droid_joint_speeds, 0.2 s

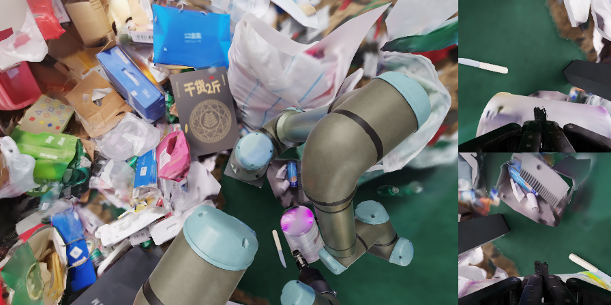R joints 237 -73 124 -113 -104 91, -320 -89 304, 51 -5 -86, -74 48 -47, 1. L joints -103 -97 142 -115 -71 -66, -270 48 349, 26 -40 -88, 71 -54 45, 0. Camera 12 -14 1308, 8 -21 -98, -94 -35 0

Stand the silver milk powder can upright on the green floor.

[0.06, 0.22, -0.18, 0.15, -0.01, -0.01, 1.00, -0.04, 0.35, -0.13, -0.02, 0.05, -0.16, 1.00]
